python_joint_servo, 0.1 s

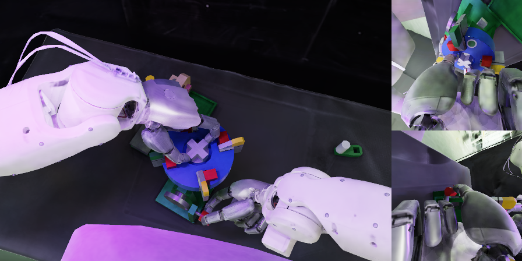R joints 113 -31 -52 108 -3 2 -16, 291 7 106, -58 69 -43, -48 13 87, 20, tips -43 -79 197, -40 -107 198, -21 -75 99, -2 -79 92, 15 -87 82. L joints 74 -55 16 111 -100 34 2, 396 57 218, -17 -26 -95, 85 -53 0, 41, tips -49 73 199, -49 125 200, -20 75 102, 0 77 96, 19 83 84. Camera 187 3 796, 38 9 -92, 24 -97 0
right.servo_j([1.968, -0.549, -0.902, 1.886, -0.058, 0.029, -0.285])
right.gripper.move(0.020)
right.move_thumb(-0.043, -0.079, 0.197)
right.move_index(-0.040, -0.107, 0.198)
right.move_middle(-0.021, -0.075, 0.099)
right.move_ring(-0.002, -0.079, 0.092)
right.move_little(0.015, -0.087, 0.082)
left.servo_j([1.300, -0.964, 0.287, 1.930, -1.741, 0.598, 0.039])
left.gripper.move(0.041)
left.move_thumb(-0.049, 0.073, 0.199)
left.move_index(-0.049, 0.125, 0.200)
left.move_middle(-0.020, 0.075, 0.102)
left.move_ring(0.000, 0.077, 0.096)
left.move_little(0.019, 0.083, 0.084)

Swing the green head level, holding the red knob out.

right.gripper.move(0.000)
left.servo_j([1.275, -0.993, 0.297, 1.938, -1.717, 0.560, 0.028])
left.gripper.move(0.000)
left.move_ring(0.000, 0.077, 0.095)
